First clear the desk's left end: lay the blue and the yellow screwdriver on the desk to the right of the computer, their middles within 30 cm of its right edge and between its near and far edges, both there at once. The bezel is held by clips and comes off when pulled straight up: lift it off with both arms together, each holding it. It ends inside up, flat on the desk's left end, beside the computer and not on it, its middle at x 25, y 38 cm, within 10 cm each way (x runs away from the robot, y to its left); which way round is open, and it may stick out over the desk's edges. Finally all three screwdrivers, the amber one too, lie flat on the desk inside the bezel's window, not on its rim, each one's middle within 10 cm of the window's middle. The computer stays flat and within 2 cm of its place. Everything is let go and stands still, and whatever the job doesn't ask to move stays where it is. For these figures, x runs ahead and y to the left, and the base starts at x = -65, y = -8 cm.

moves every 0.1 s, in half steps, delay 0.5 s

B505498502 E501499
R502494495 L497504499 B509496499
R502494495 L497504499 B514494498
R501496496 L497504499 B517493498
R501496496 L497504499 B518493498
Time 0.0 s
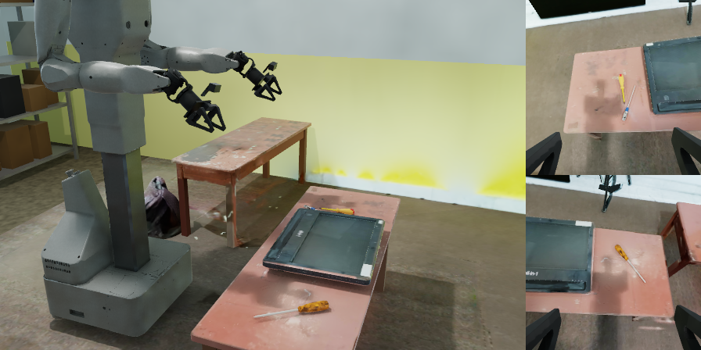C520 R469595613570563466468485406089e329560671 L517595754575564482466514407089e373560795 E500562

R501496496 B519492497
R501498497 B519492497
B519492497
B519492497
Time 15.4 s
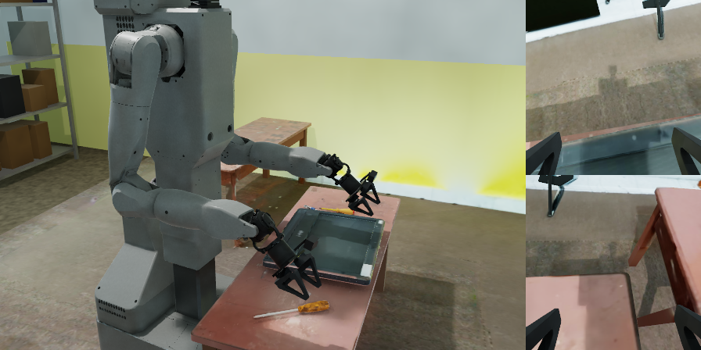C520 R537676514565563457455485412089e407641590 L605676647572564472453514413089e467641707 E500562

R500510500e500512500 L500510500e500512500
R500510500e500512500 L500510500e501512502
R500508500e500514500 L500508500e501514502
R500510500e499514498 L500510500e500514500
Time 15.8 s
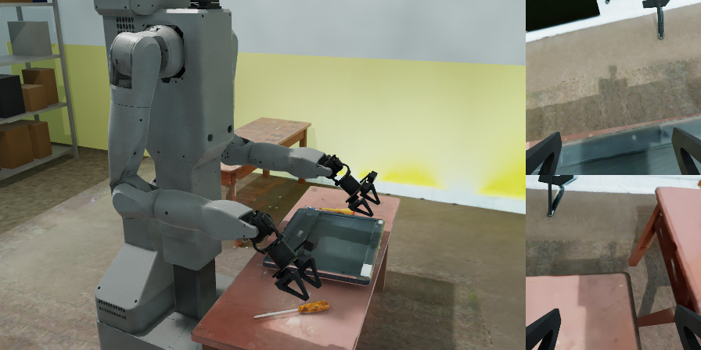C520 R537677514565563457455485412089e407642590 L605677647572564472453514413089e467642707 E500562

R500508500e499508498 L500508500e500510500
R500506500e500508500 L500506500e500508500
Re500508500 Le500506500
Re500506500 Le500506500
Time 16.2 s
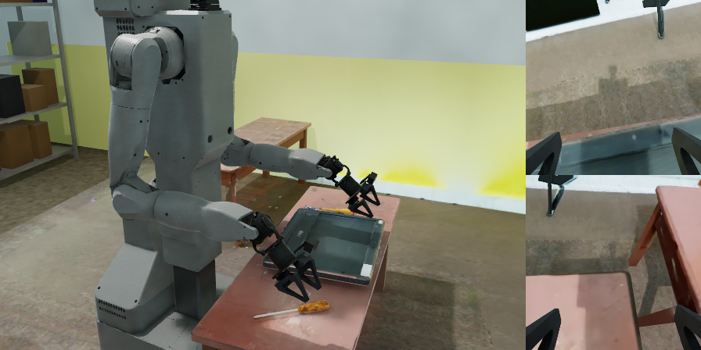C520 R537678514565563457455485412089e407643590 L605678647572564472453514413089e467643707 E500562

Re500506500 Le500506500
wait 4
R488498499501494502500 L498506514501498502464
R478492498502490504500 L496508527500498504464
R452478491502480508500 L493516560500494509477
R433472487505472513500 L487522588502492512500
R405462482506462517500 L482530617503488519500
R389452476506456520500 L479534630504488521500
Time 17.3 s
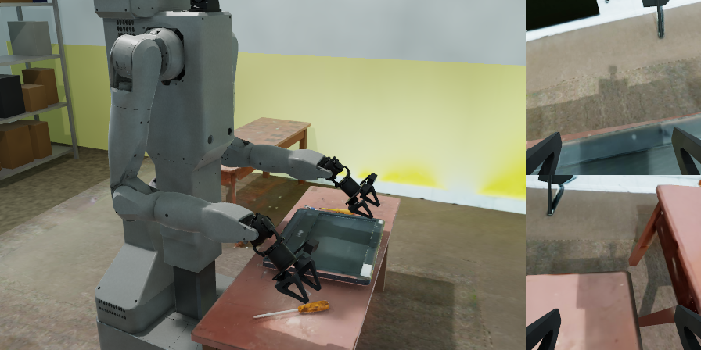C520 R537678514565563458456486411089e405643588 L605679647572564472453514413076e466643708 E500562

R375442481509448522500e358408339 L480532636504488521500
R358436483511440526500e347378322 L478532635502488521500
R342426482513432529500e341344305 L478532635502488521500
R324414483515422533500e337310294 L479532634504488521500
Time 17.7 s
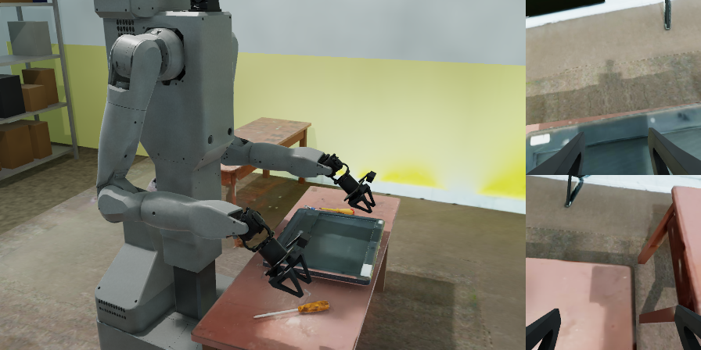C520 R528673514568568471473487405089e395640578 L603682662567570476457510410051e465642713 E500562

R324412485515420533500e346294298 L479532633504488521500
R321408489516418535500e357280306 L478534635502486521500
R337414494515424533500e377292327 L479538630501488520500e510466594
R355420498513430529500e399306348 L482540626505490518500
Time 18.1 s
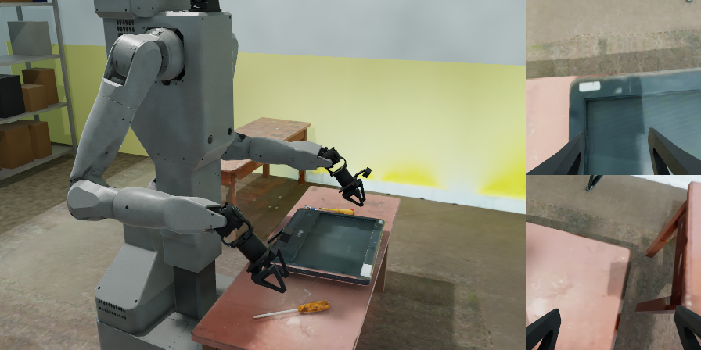C520 R515667511567573486492489401089e380631562 L600687688559579482464505407051e463640723 E500562

R383432504511442526500e422336376 L486546617507492514500
R412446507508454520500e445368402 L486554599506494511500e512472562
R438462507506466515500e463402429 L488556565501498506500e510480545
R463478506501478511500e481436454 L486556543
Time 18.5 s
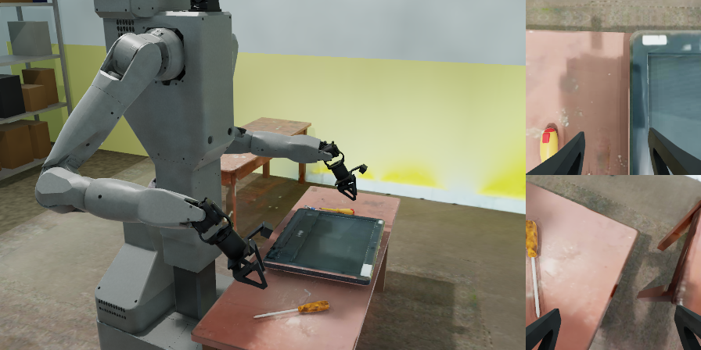C520 R501661508562578502511493401089e367617547 L596692712548586486472499404051e463636734 E500562

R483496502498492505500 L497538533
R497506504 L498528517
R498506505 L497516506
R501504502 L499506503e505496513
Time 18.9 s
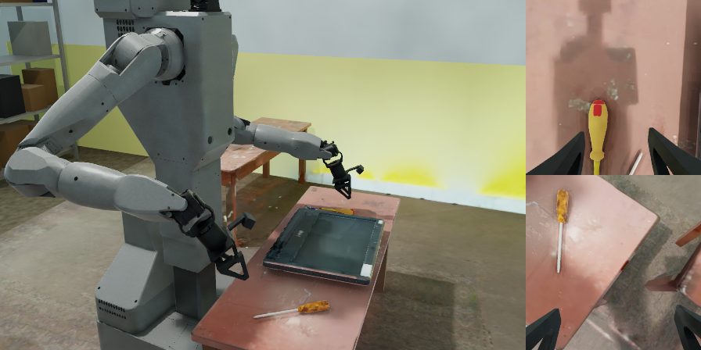C520 R488653508553583518533500406089e358603535 L594701731542590489476499403051e465631746 E500562

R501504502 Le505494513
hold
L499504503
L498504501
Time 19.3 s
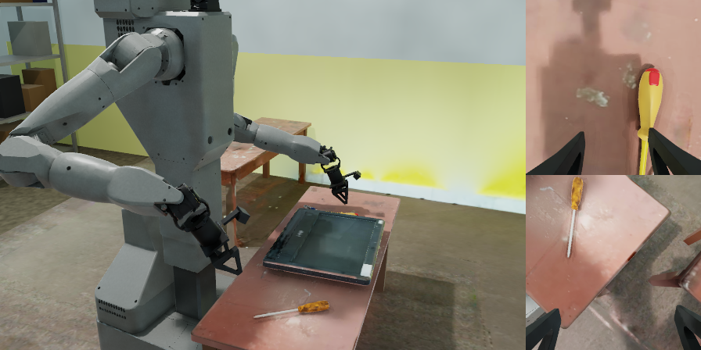C520 R486652508550584520537500407089e356596531 L593708735541591490477500403051e466629749 E500562

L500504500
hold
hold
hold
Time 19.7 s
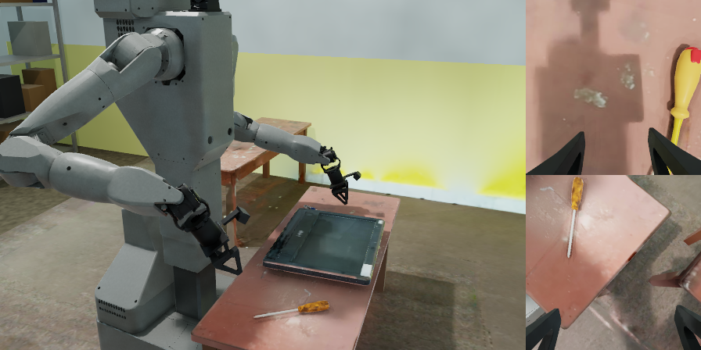C520 R486652508551584519536500407089e356596531 L593707735541591490476500403051e467629750 E500562

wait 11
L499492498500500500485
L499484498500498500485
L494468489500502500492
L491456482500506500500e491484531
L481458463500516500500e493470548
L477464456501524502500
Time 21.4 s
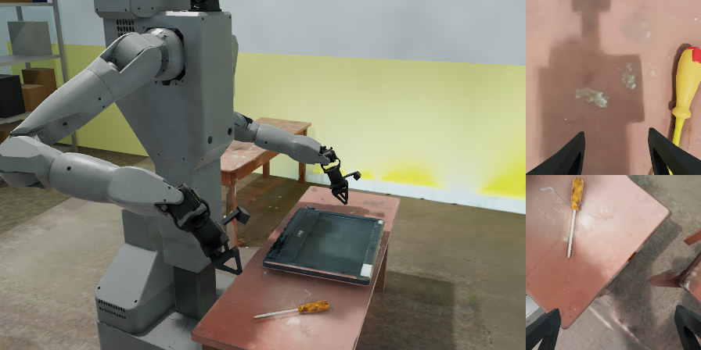C520 R486652508551584519536500407089e356596531 L593707735542590490476500403045e466628751 E500562

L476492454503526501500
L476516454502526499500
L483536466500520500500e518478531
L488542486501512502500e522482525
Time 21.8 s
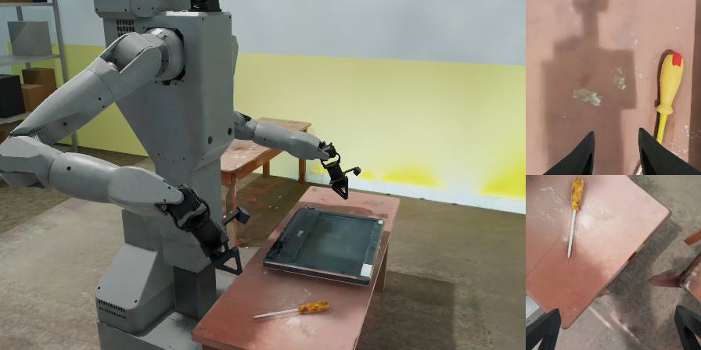C520 R486652508551584519536500407089e356596531 L592699731542590488472500404035e465626754 E500562

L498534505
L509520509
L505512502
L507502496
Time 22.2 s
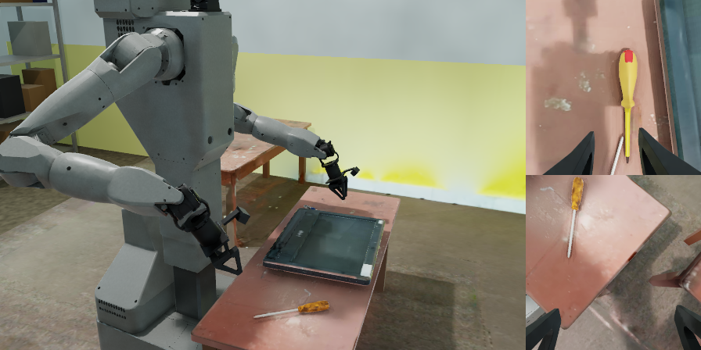C520 R486652508551584519536500407089e356596531 L587700720539590480455500410035e466621761 E500562

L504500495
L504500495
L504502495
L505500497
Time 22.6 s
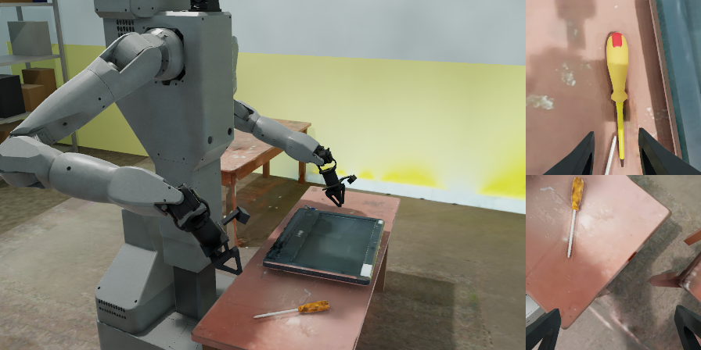C520 R486652508551584519536500407089e356596531 L586706721537591481454501411035e468620763 E500562

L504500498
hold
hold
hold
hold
